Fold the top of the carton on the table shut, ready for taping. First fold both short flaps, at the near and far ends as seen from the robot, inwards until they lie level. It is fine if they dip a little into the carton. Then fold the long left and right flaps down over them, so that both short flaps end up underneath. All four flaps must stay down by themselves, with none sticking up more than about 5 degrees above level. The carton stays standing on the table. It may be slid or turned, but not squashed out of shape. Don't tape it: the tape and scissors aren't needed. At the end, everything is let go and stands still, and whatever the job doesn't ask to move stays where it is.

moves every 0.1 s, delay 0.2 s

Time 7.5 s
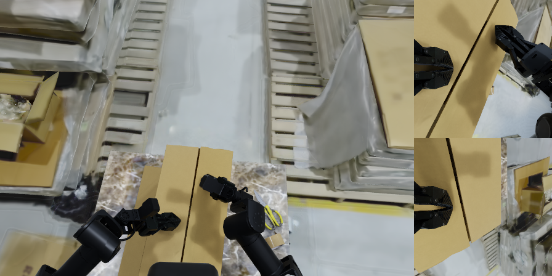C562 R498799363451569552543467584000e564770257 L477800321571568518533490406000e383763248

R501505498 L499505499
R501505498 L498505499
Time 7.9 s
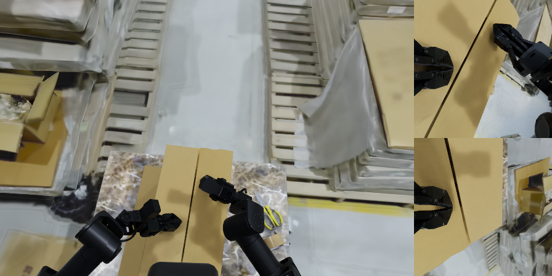C562 R497800363450569553543467584000e564771256 L478800321572567519533491406000e383763247

R501505498 L498505498
R501505498 L498505498
R501505498 L498505499
R503496498 L496496499
R504487498 L495487499
R511471499500500500540 L489471501500500500540
R515459499501499500540 L484460504501500500540
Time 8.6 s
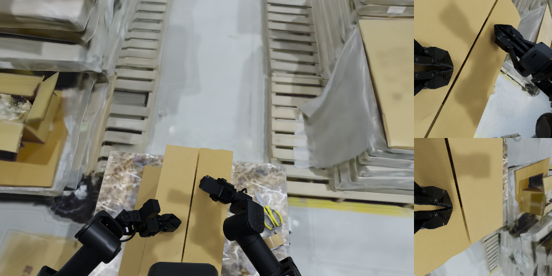C562 R498799362450570552544469584000e564770257 L477799320571568518534489406000e382763248

R529459500501500500540 L471462508501500501540
R539464500501501500540 L463466509501500500540
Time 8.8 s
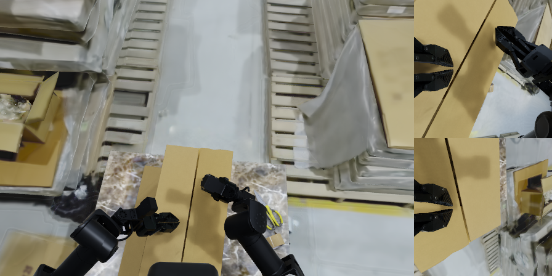C562 R502790361449570550543469585031e568768259 L473789320572568516533488406031e380761250

R547470498501501500540 L454472511501499501540
R548472497501501500540 L453475508501499501540
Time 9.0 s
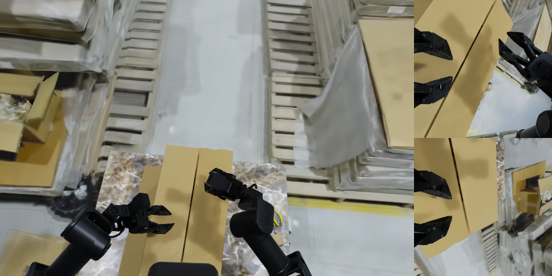C562 R507784360449570551543469585047e572766259 L467784321572568516532489406047e378758250

R539480497501501499534 L462482507501498501533
R527486498501501499521 L473488505500499501520
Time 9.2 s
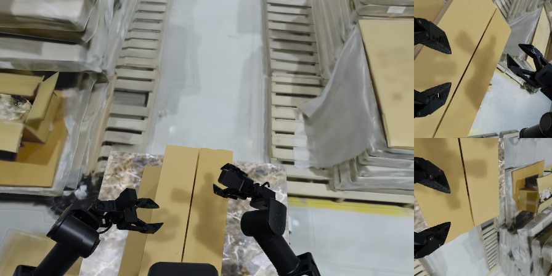C562 R517779360449569551543469585074e577764258 L458778323572568517532489406074e374755248

R513494498500500500511 L487494502500500500510
R505498499 L495498502
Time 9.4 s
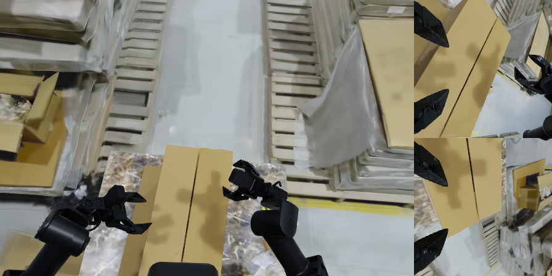C562 R522776359450569552543468584092e580763257 L453776324571568517533489406091e371752247

hold
hold
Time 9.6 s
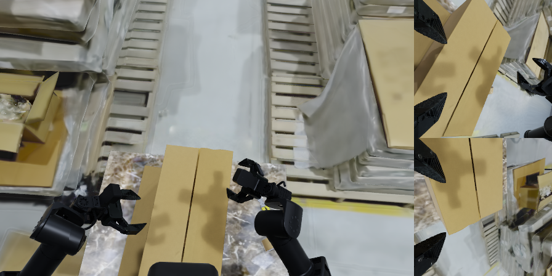C562 R523775359450569552543468584095e581762256 L451775324571568518533490406095e370751246

hold
hold
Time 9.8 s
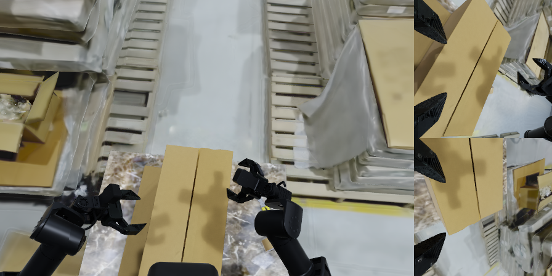C562 R523775359450569552543468584095e581762256 L451775324571568518533490406095e370751246

hold
hold
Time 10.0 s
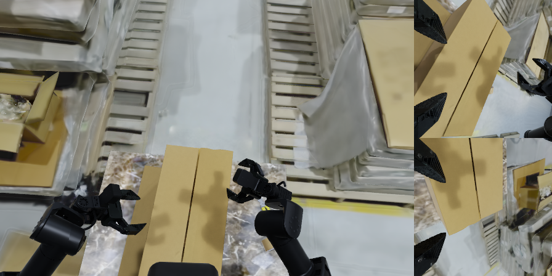C562 R523775359450569552543468584095e581762256 L451775324571568518533490406095e370751246

hold
hold
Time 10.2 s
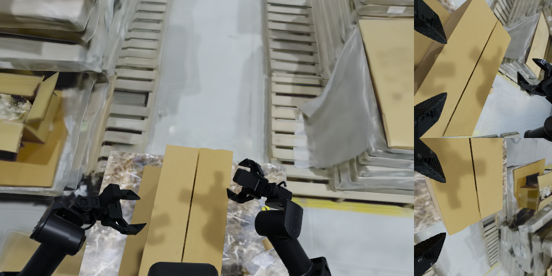C562 R523775359450569552543468584095e581762256 L451775324571568518533490406095e370751246

hold
hold
